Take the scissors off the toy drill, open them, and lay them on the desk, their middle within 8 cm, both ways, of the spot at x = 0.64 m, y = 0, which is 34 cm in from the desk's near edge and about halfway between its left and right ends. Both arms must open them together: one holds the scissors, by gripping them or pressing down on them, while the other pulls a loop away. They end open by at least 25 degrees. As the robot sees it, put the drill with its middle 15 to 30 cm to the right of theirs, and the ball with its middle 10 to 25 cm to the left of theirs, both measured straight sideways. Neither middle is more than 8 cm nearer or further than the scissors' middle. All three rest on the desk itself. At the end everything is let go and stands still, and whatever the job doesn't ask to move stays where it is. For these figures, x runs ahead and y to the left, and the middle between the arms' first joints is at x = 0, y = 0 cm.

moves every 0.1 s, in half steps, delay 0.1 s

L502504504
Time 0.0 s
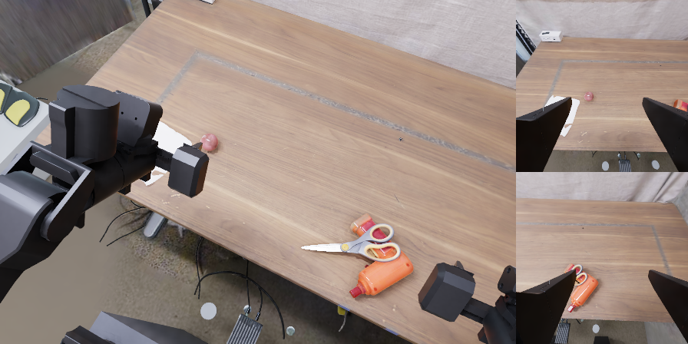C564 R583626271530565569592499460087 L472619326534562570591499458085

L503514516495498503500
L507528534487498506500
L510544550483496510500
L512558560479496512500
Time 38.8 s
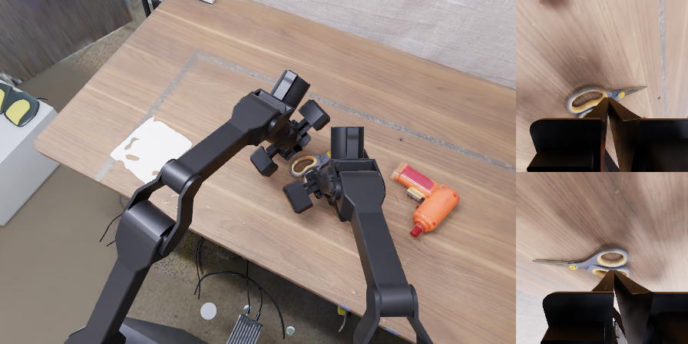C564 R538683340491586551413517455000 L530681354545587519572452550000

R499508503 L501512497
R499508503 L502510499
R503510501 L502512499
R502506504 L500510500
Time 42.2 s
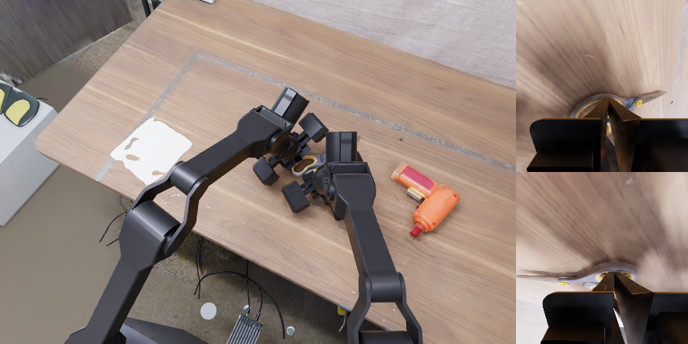C564 R538692343491585551413518455000 L531692354547586520571450549000

R520504486 L499510498
R517504488 L499508498
R517506490 L497512497
R524504489 L497512497
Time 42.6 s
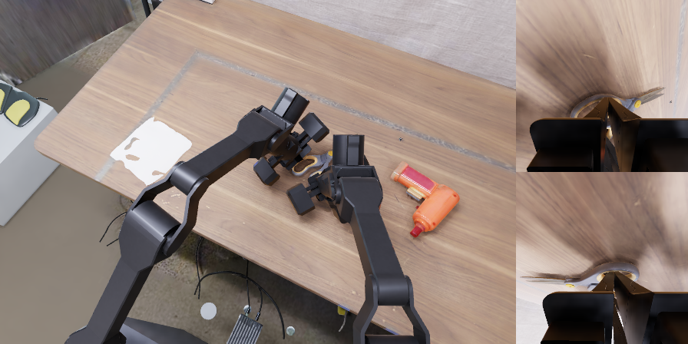C564 R541692342491585552412518455000 L532692354547586520571449549000

R525504488 L497510499
R529504491 L497512497
R529504491 L497512497
R525504493 L497512497
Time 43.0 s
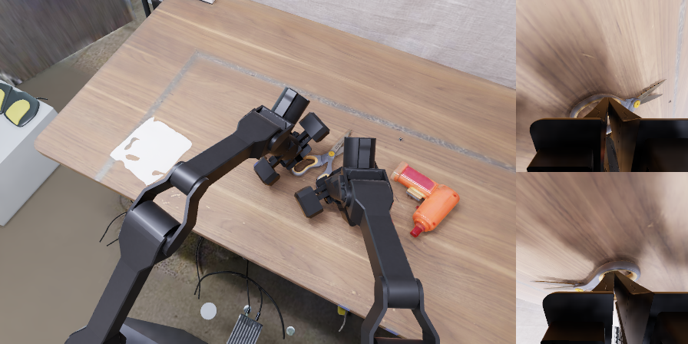C564 R546692340491585552413518455000 L532691354547586521571449549000

R524504495 L497512497
R528502498 L497514497
R522504499 L497512497
R518502501 L497512497
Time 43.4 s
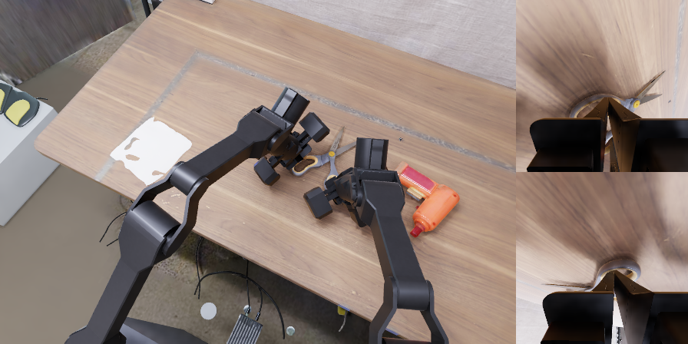C564 R550692340491585552413518455000 L532691354547586521571449549000

R510494493 L497512497
R507482486 L497512497
R506478484 L497512497
R505462482 L488488492
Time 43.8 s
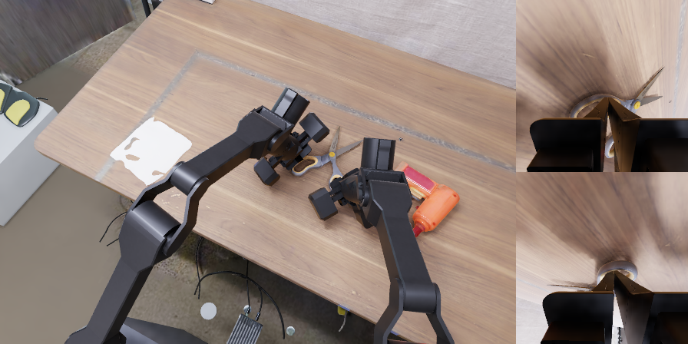C564 R552690338491586551412518455000 L532692354547586520571449549000

R504444480 L480464489
R506430480501500502540 L477432489
R505424482503500501540 L479410492
R505422482500500500540 L478404490500500500540
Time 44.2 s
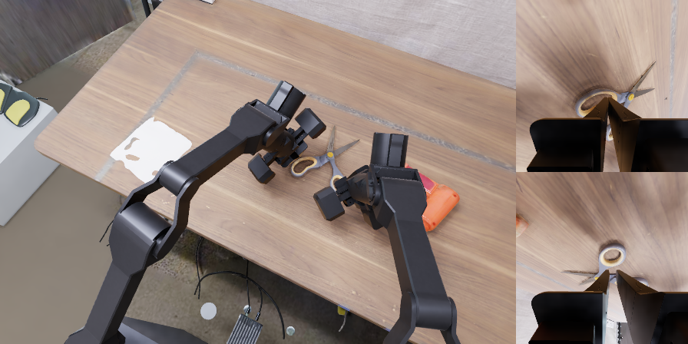C564 R554678334490586551412517455030 L527681352546587520571451550000

R505420482500500500540 L480404489500500500540
R504450489502500499538 L488442492500500500540
R501480497502500499527 L497482497500500500540
R500500500500498500505 L500504500500500500539
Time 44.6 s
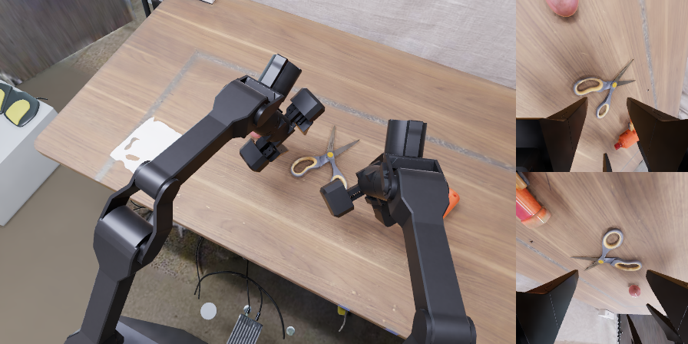C564 R554668332491585551412517455088 L525668351546587520571451550058

L500504500500500500527
L500502500500500500506
hold
hold
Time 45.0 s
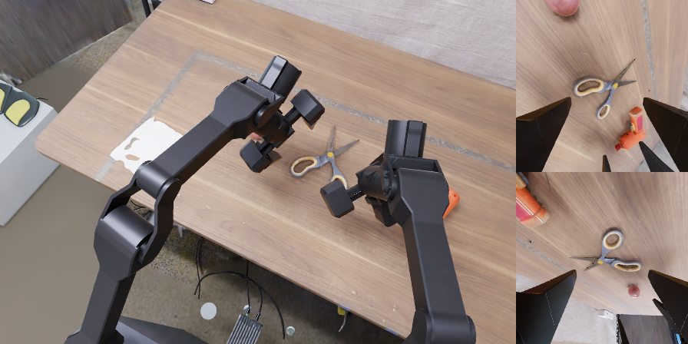C564 R554668332490586551413517454086 L525669351546587520571451550086

hold
hold
hold
hold
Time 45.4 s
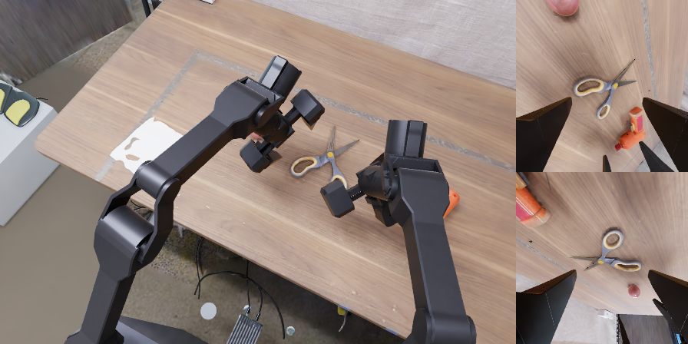C564 R554668332490586551413517455086 L525669351546587520571451550085

hold
hold
hold
hold
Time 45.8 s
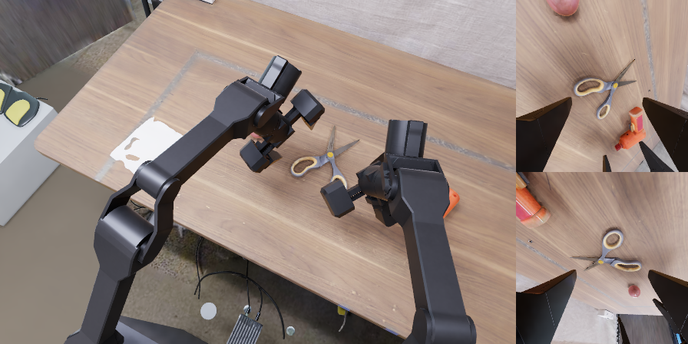C564 R554668332490585551413517455086 L525669351546587520571451550085

hold
hold
hold
hold
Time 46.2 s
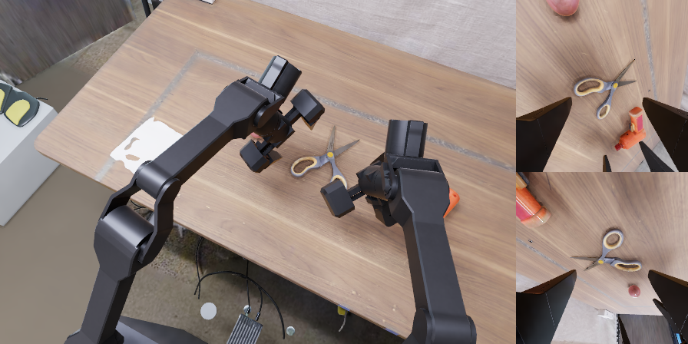C564 R554667332490585551413517455086 L525669351546587520571451550085

done
